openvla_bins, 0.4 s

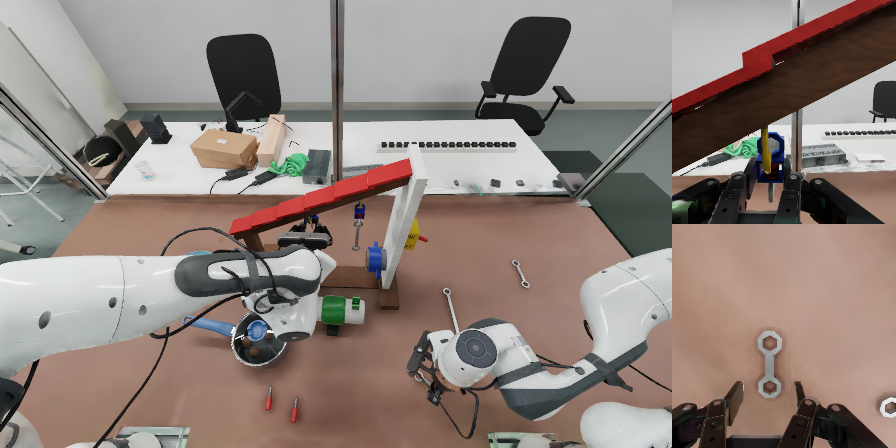R 294 468 764, 6 66 75, 58 -63 51, 53. L -73 -8 787, 4 -69 72, 100 3 -2, 28. Camera 930, 0 -63 -78

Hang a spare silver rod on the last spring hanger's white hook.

128 128 128 128 128 128 157 128 128 128 128 128 128 0
